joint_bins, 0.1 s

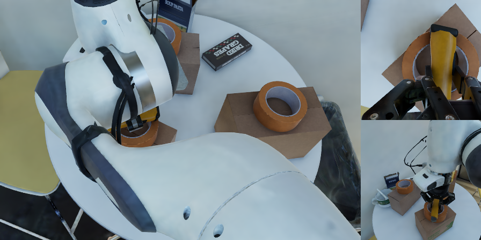R joints 19 1 3 -112 -8 112 -83, 535 182 182, 6 -12 -99, -96 -29 -2, 32. Camera 152 183 824, 50 -14 -85, -7 -99 12

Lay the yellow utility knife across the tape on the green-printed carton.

128 128 128 128 128 128 128 162
